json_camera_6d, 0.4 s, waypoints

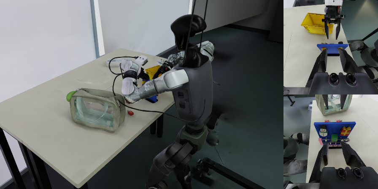R 80 -74 1412, -63 73 -26, -70 -38 61, 31. L 24 -93 1335, 55 27 79, 70 37 -61, 27. Camera 760, 0 -86 -52
{"right": {"position": [0.080, -0.074, 1.412], "rotation": [-0.349, -0.567, -0.746, -0.697, -0.376, 0.611], "gripper": 0.031}, "left": {"position": [0.024, -0.093, 1.335], "rotation": [0.459, -0.888, -0.015, 0.698, 0.371, -0.613], "gripper": 0.027}}

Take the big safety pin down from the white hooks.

{"right": {"position": [0.064, -0.053, 1.407], "rotation": [-0.335, -0.580, -0.743, -0.704, -0.371, 0.606], "gripper": 0.030}, "left": {"position": [0.041, -0.085, 1.360], "rotation": [0.459, -0.888, -0.004, 0.703, 0.366, -0.609], "gripper": 0.029}}
